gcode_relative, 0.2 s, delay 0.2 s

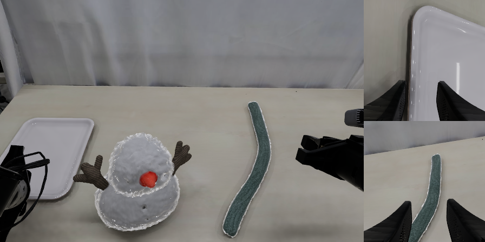R 328 -264 171, 90 14 -42, 8 -98 -16, 33. L 281 320 50, 48 40 -78, 85 2 53, 30. Camera 5 -2 498, 75 -2 -66, 1 -100 3

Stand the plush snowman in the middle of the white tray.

T1 G91 G1 X0.4 Y1.3 Z-0.1 A-0.1 B0.0 C0.1 S34.4
T2 G91 G1 X-8.0 Y-16.7 Z8.4 A2.8 B-1.2 C-7.3 S34.3
